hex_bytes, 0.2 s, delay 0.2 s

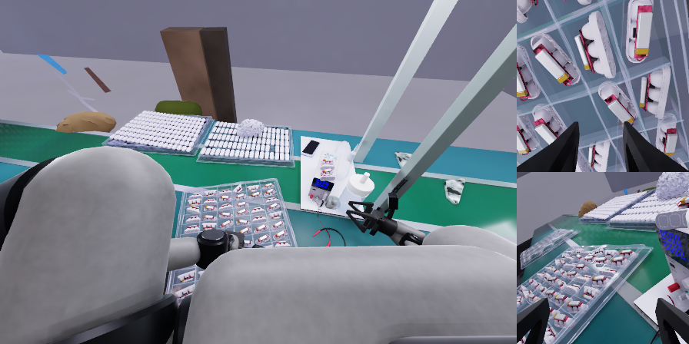R 333 540 337, -82 -1 58, 52 43 74, 78. L -82 614 192, 2 100 0, -20 1 -98, 32. Base. Camera 704, 0 72 69, 100 0 0

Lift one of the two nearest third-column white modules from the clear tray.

8008008008008008002327E99A88C97A68087C2A76800800800
